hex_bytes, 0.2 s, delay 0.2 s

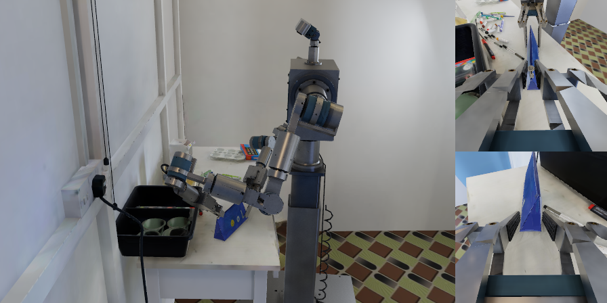R 53 850 1613, -38 60 -71, -88 1 47, 45. L -31 778 1474, 36 64 68, 88 0 -47, 13. Camera 880, 0 34 94, 100 0 0

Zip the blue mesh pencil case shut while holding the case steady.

8008008008008008009E17FC7FF7FC7FC808803A1C
